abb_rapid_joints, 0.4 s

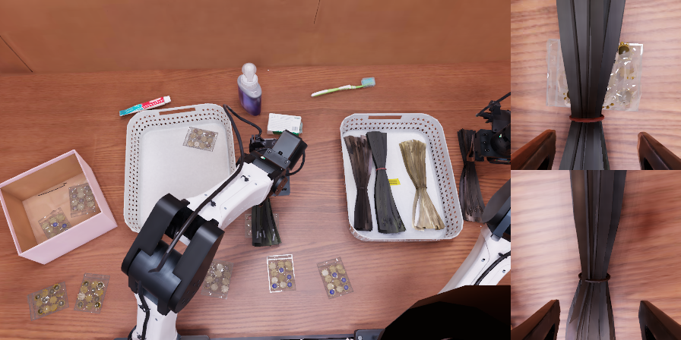R joints -33 136 118 -65 -3 -25, 414 -512 62, 11 -2 -99, -15 -99 1, 49. L joints -36 114 76 -35 -13 -35, 368 24 54, 37 0 -93, 1 -100 0, 52. Camera 6 58 896, 42 -1 -91, -3 -100 0
T_ROB_R: MoveAbsJ [-32.7,136.3,117.7,-65.0,-2.6,-24.6], vmax, fine, tool0;
T_ROB_R: g_MoveTo 49.0;
T_ROB_L: MoveAbsJ [-36.5,114.3,76.3,-34.5,-12.7,-35.0], vmax, fine, tool0;
T_ROB_L: g_MoveTo 52.3;

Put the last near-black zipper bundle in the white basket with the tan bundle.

T_ROB_R: MoveAbsJ [-32.8,140.0,111.8,-57.5,-2.7,-25.7], vmax, fine, tool0;
T_ROB_R: g_MoveTo 49.8;
T_ROB_L: MoveAbsJ [-36.5,120.1,73.3,-28.9,-12.7,-35.1], vmax, fine, tool0;
T_ROB_L: g_MoveTo 52.4;
